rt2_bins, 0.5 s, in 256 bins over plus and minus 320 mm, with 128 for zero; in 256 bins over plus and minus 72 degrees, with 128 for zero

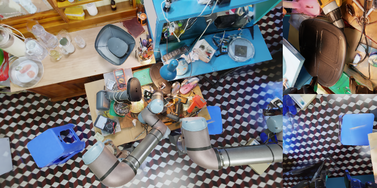R 133 -717 400, 20 -16 -97, 20 97 -12, 37. L 481 -133 198, 53 -24 -81, -40 77 -49, 63. Camera 258 53 1395, 17 -4 -98, -25 -97 0

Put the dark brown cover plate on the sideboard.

0 128 128 128 128 128 128 143 135 133 108 112 127 132 70
